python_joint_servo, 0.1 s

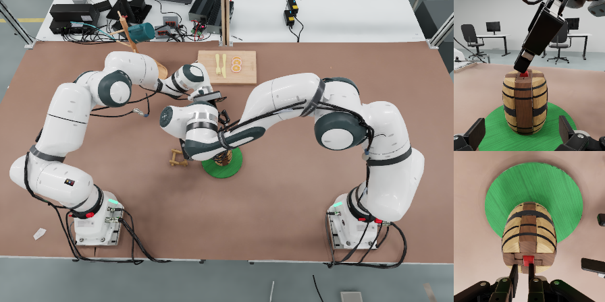R joints 56 37 23 -87 -28 93 -21, 223 5 137, 13 -49 -86, 95 31 -2, 17. L joints -18 63 -24 -76 -34 85 136, 310 37 87, -92 -30 -24, -31 95 0, 90. Camera -281 -27 1123, 44 2 -90, 2 -100 -1
right.servo_j([0.971, 0.653, 0.403, -1.527, -0.483, 1.629, -0.368])
right.gripper.move(0.017)
left.servo_j([-0.317, 1.101, -0.425, -1.333, -0.601, 1.479, 2.368])
left.gripper.move(0.090)

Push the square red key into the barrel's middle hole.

right.servo_j([0.981, 0.670, 0.394, -1.518, -0.501, 1.647, -0.341])
right.gripper.move(0.004)
